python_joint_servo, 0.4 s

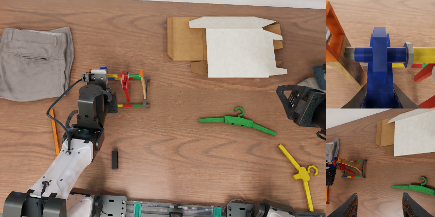R joints -10 66 89 -72 -33 5, 266 -208 376, 64 42 -65, 11 -88 -46, 43. L joints -5 75 27 10 -7 -5, 352 245 118, 80 7 -59, 8 -100 -2, 20. Camera 48 39 921, 29 2 -96, 6 -100 0
right.servo_j([-0.172, 1.160, 1.555, -1.262, -0.568, 0.092])
right.gripper.move(0.043)
left.servo_j([-0.094, 1.302, 0.476, 0.181, -0.130, -0.093])
left.gripper.move(0.020)

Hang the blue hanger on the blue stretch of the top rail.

right.gripper.move(0.044)
left.servo_j([-0.092, 1.300, 0.465, 0.178, -0.131, -0.092])
left.gripper.move(0.000)
